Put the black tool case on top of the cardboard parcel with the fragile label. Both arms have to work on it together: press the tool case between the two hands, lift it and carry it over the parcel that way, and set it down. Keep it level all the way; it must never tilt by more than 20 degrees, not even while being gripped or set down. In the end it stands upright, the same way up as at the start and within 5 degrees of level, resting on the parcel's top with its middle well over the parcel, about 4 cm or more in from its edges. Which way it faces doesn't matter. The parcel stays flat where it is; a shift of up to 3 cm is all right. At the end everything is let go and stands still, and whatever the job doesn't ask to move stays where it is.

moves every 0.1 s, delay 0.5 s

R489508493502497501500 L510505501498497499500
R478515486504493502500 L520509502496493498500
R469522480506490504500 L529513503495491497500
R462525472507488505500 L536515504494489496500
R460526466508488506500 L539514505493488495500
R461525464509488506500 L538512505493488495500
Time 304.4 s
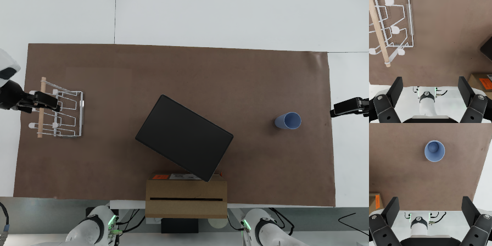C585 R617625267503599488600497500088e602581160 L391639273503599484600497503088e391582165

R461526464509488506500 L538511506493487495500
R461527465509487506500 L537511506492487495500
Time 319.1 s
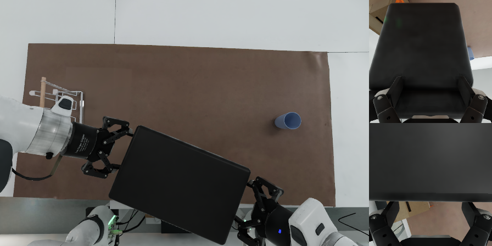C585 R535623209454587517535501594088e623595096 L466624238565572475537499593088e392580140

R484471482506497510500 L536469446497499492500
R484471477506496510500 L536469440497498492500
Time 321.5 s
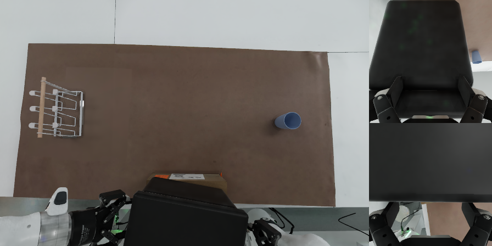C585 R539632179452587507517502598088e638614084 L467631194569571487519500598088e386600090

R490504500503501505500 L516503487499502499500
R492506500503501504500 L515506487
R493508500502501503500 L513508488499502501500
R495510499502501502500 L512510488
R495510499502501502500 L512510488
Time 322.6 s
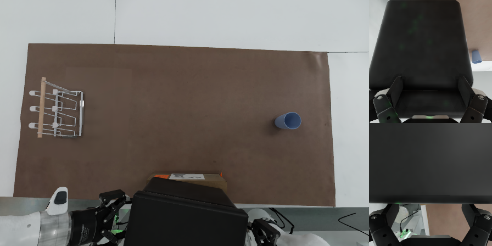C585 R539633180452587508518501598089e638615083 L467631194570570487519500598088e385600090

R497507499502500502500 L512510489
R498505499 L508508492
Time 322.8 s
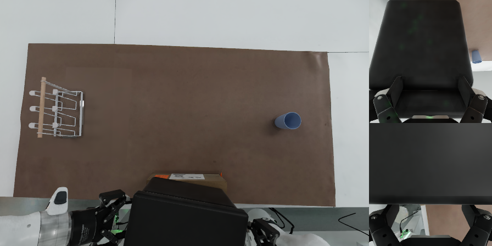C585 R539633180451587508518501598089e638615083 L467631194570570487518500598088e385600090

R499503500502501501500 L505506495500501502500
R502500500 L499503499
R506498500 L494500502501501503500
R513498499 L486500503501501503500
R521497497 L478499504501501503500
R534492495 L467495506501501504500
R545488493 L459491506501502504500
R541490494502502499500 L466491505501502504500
R540484494503502499500 L468483505502502504500
R538480495503502498500 L469477505502502505500
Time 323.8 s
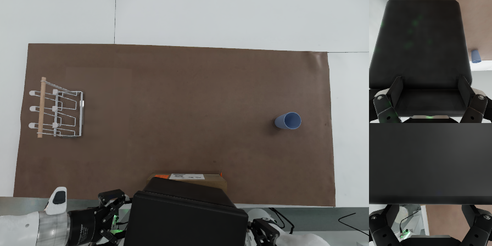C585 R539632180451587507518501598089e639615083 L465631195570570487518501598088e385600090

R535473497503502498500 L473470505502502505500
R531468499502502498500 L476465505502502505500
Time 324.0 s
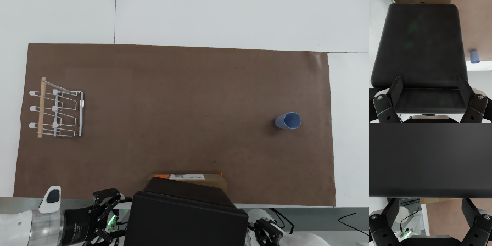C585 R541631179450587507517502599089e639616083 L462630196571570487517501598088e384600090

R524478500502502498500 L484474505501502506500
R518489502501503497500 L489486505500502506500
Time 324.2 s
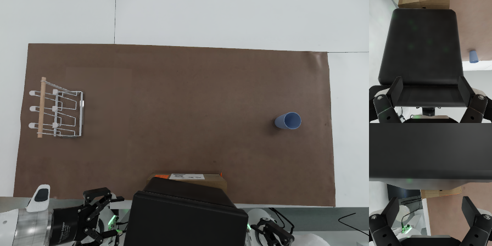C585 R546629178450586506517502599089e641619082 L457628196571569486517502598088e384600091

R514499504501503497500 L493496506499501507500
R512504505500503496500 L493501506498501506500
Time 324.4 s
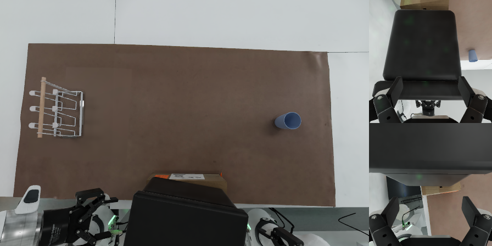C585 R549625177450586507517502599089e642620082 L454625197571569487517501598088e383599091

R512505506500503496500 L493502505499501506500
R512505506500503496500 L493501504499501506500
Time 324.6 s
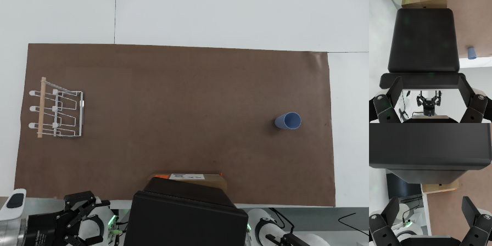C585 R552620176449586508516501599089e642620082 L451620196572568488518499598088e383599091

R510503504500503498500 L495500504499500505500
R507501502 L497499503500500504500
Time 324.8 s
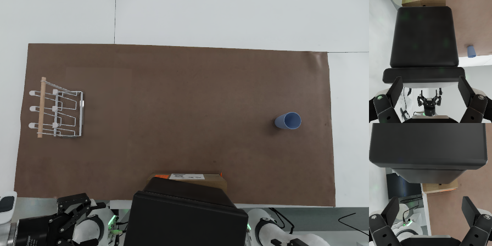C585 R553617175448585508516500599089e642620082 L450617197572569488519498598088e383599092

R504500500 L500500502
hold
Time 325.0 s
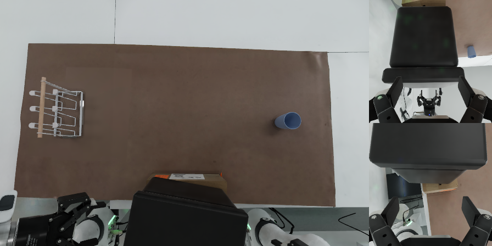C585 R554618175449586508516500599089e642620082 L450618197571569487519499598088e384598092

hold
hold
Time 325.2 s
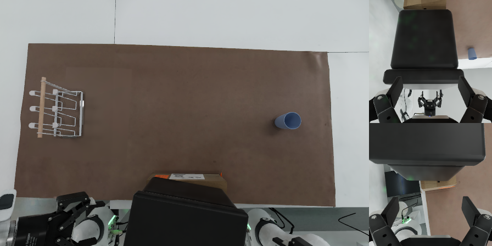C585 R555618176451587509517499599089e642620082 L449617197569571486519500598088e384597093

hold
hold
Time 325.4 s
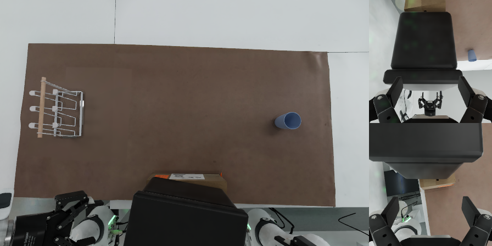C585 R556618177451587509518499598089e642620082 L449617198568572486519500598088e385597094

hold
hold
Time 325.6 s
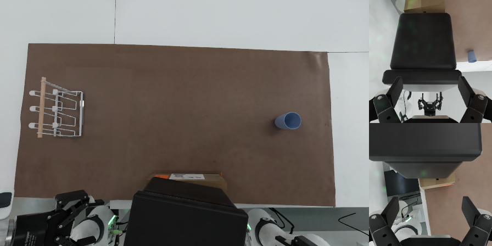C585 R556618177451587509519500598088e642620082 L449617198567573486519500598088e386596094

hold
hold
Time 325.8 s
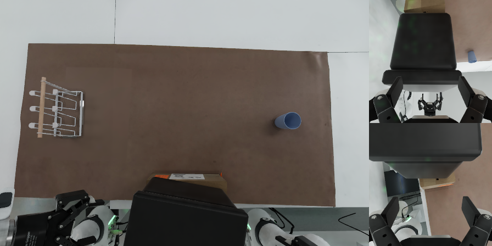C585 R556618177451587510519500598088e642620082 L449617198567573486519500598088e386596094

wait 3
R499502500
R499502500
R499502500
R499502500
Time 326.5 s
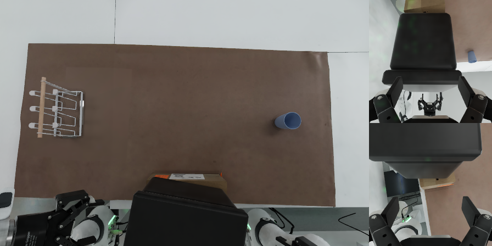C585 R556618177451587510519499598089e642620082 L449617198567573486519500598088e386596094

R499502500
R499502500
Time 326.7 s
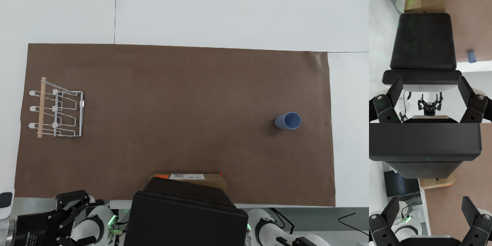C585 R556618176451587510519499598088e642621082 L449617198567573486519500598088e386596094

hold
hold
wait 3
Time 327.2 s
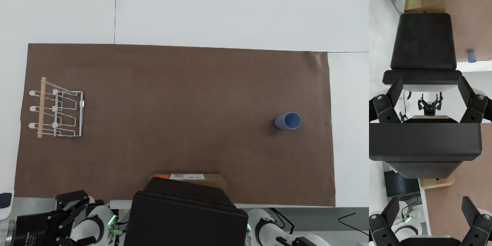C585 R556618176451587510519500598089e642621082 L449617198568572487519500598088e386597094

hold
hold
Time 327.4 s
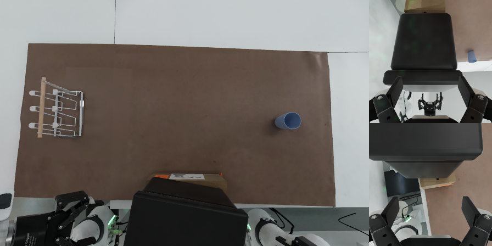C585 R556619176451587510519500598089e642621082 L449617198568572487519500598088e386597093

hold
hold
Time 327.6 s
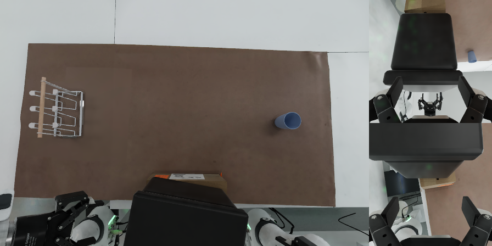C585 R556619176451587510519500598089e642621082 L449617198568572487519500598088e386597093

hold
hold
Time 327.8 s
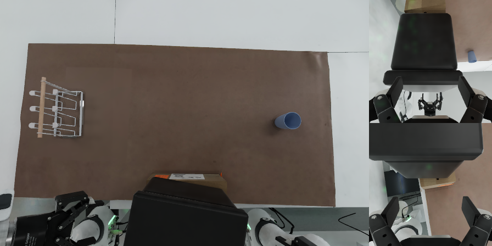C585 R556619176451587510519500598089e642621082 L449617198568572487519500598088e386597093

hold
hold
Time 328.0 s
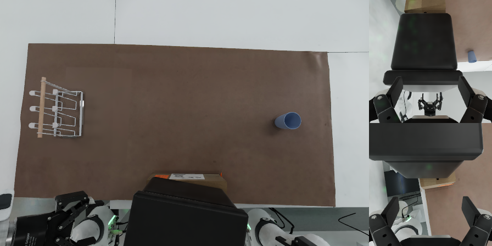C585 R556619176451587510519500598089e642621082 L449617198568572487519500598088e386597093

hold
hold
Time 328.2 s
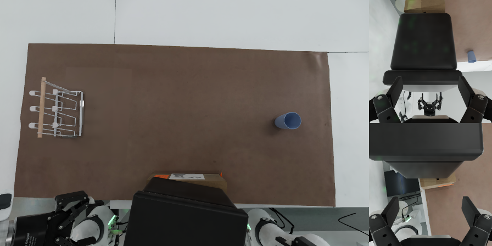C585 R556618176451587510519500598089e642621082 L449617198568572487519500598088e386597093

done
